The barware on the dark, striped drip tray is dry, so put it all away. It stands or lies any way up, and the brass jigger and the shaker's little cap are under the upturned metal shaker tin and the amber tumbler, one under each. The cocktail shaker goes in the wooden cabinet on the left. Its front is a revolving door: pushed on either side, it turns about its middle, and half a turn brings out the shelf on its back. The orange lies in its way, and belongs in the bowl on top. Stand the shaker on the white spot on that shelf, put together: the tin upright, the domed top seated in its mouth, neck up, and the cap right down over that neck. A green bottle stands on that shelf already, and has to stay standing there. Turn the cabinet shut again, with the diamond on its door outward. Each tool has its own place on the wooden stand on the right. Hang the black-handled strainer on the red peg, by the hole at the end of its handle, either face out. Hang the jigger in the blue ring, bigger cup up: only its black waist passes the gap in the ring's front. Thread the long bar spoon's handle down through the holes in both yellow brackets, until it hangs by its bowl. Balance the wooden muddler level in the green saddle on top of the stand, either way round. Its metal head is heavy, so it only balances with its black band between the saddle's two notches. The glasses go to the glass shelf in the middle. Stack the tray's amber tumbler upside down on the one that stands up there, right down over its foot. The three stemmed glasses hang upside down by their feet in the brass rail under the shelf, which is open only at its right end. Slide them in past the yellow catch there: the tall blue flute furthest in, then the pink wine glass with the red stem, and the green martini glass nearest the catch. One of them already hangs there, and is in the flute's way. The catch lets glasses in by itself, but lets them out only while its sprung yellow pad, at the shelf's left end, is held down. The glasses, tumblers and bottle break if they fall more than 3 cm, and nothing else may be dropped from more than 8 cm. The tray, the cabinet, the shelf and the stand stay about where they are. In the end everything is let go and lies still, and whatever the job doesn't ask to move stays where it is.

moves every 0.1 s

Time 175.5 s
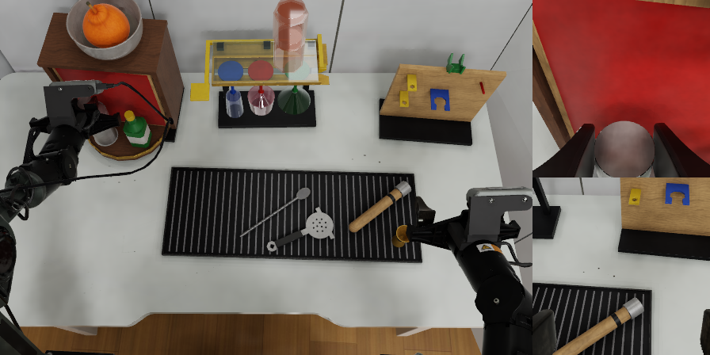C567 R576686324495559580600503505080 L413709386495550587600500506031

L500505501
L500504501
L500504501
hold
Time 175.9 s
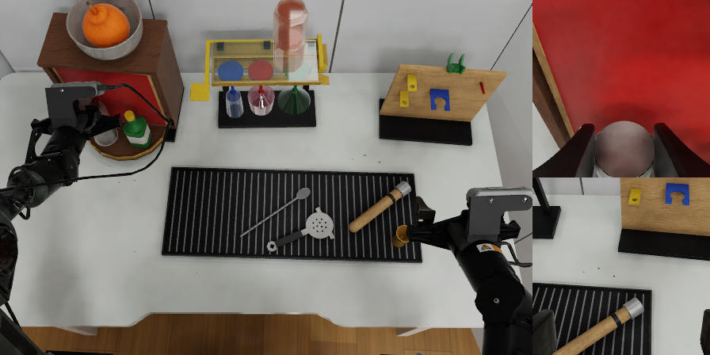C567 R576686324495559580600503505080 L413711386495550586600500506031

hold
hold
hold
L500501500500500500520
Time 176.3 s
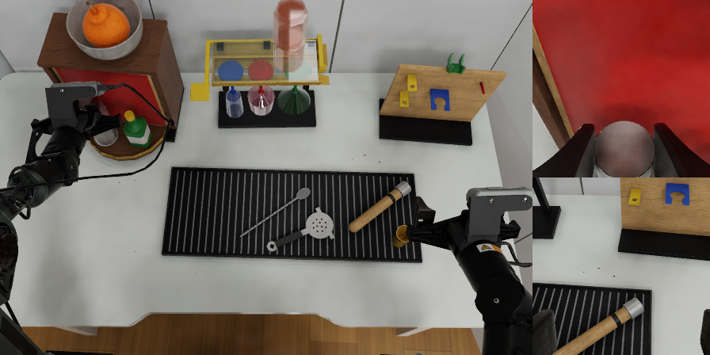C567 R576686324495559580600503505080 L413711386495550587600500506034

L500501500500500500520
L500500500500500500512
hold
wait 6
L501490490
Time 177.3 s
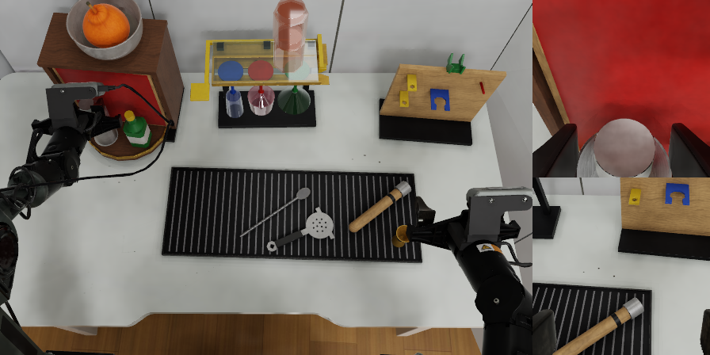C567 R576686324495559580600503505080 L413711386495550586600500506050

L502481480
L505473474501501500500
L508470473502501500500
L523470485508504501500
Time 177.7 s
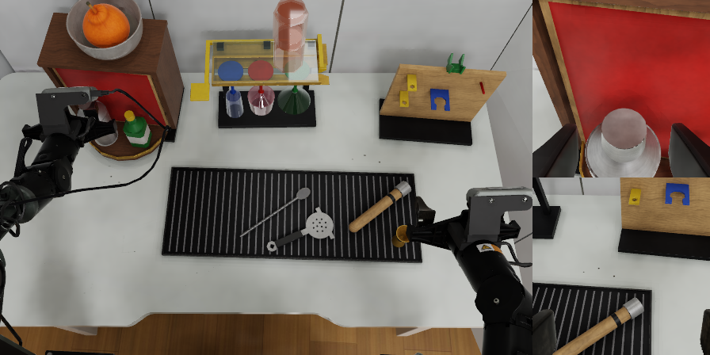C567 R576686324495559580600503505080 L414703379495547588600500505050

L538471498513507501500
L545486505517508501500
L545498506519508501500
L537508504515506500500
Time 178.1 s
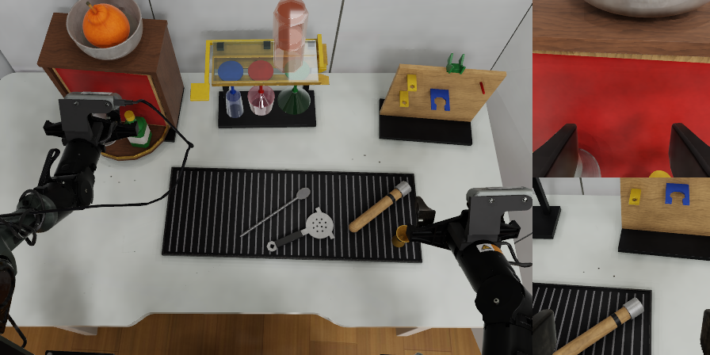C567 R576686324495559580600503505080 L427698380502531595600501497050

L533513508512506499500
L531512515511507498500
L523508524507505498500
L515501531505503499500
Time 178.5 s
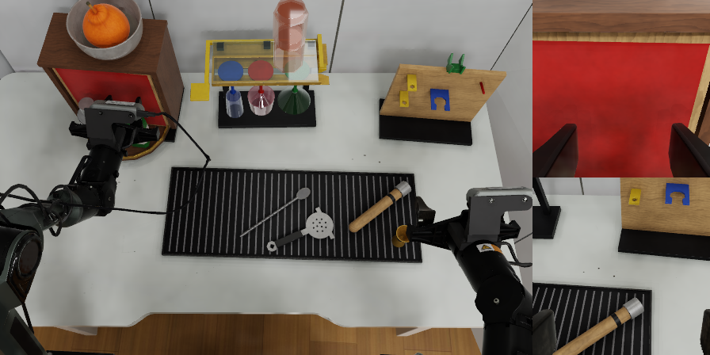C567 R576686324495559580600503505080 L435704385508523597600501492050

L508495529503501499500
L505496523
L504499518
L503501516
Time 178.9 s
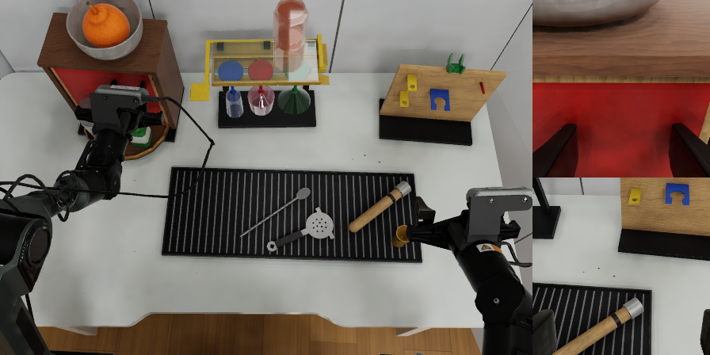C567 R576686324495559580600503505080 L436702392508520598600500492050

L503501516499501500494
L503501517499501501494
L504501518499501501488
L503500517499500500488
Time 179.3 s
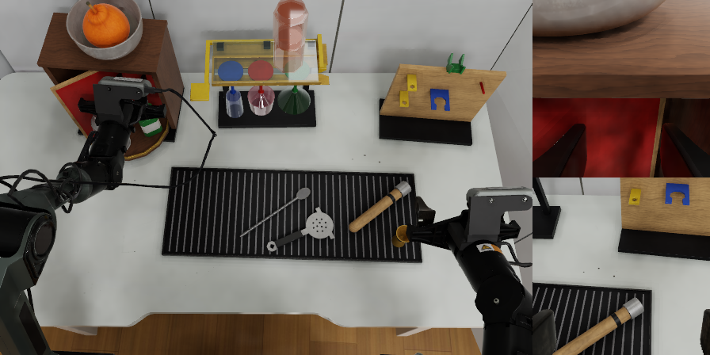C567 R576686324495559580600503505080 L437703396509521597600500491038

L502499517500500500488
L502498517500500500488
L499497498500500501488
L496497478500500501488
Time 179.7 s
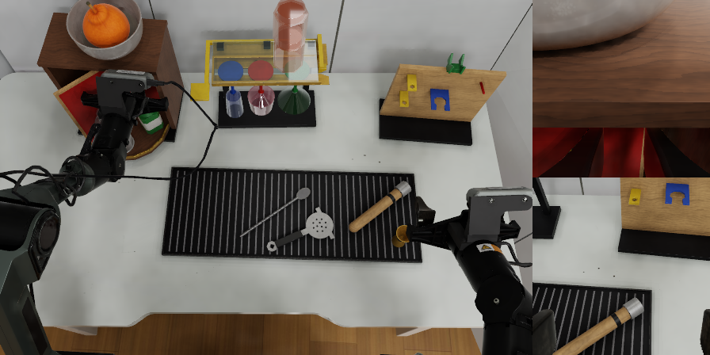C567 R576686324495559580600503505080 L437703398509521597600500491020

L496497475500500501488
L495495469501500500490
L495493465502500500492
L496493465502500500495
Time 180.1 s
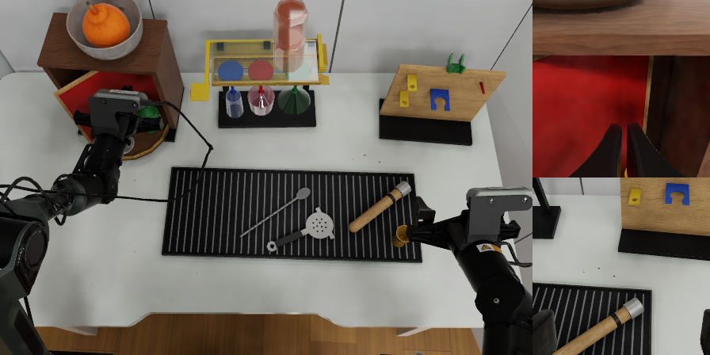C567 R576686324495559580600503505080 L435703387508522597600501491001

L493493463
L492493462
L492494465
L481494473
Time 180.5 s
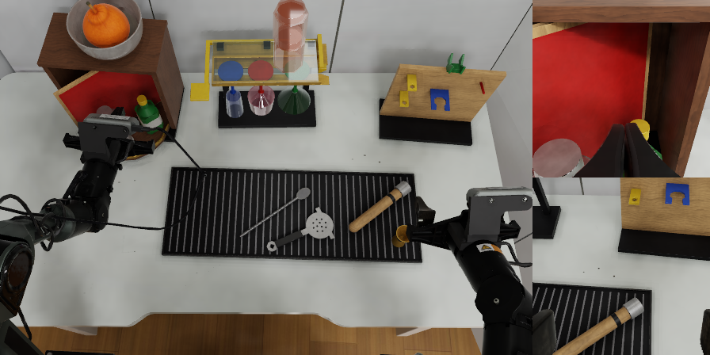C567 R576686324495559580600503505080 L433702375509522597600501491000

L469495481500500500500
L463495485
L461496489499500500500
L461497493
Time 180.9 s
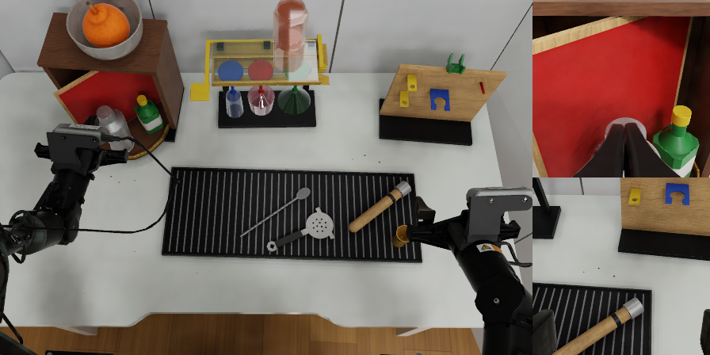C567 R576686324495559580600503505080 L420701371507522597600501492000

L459497495498501500500
L472499496
L472499498
L467498500498501500500
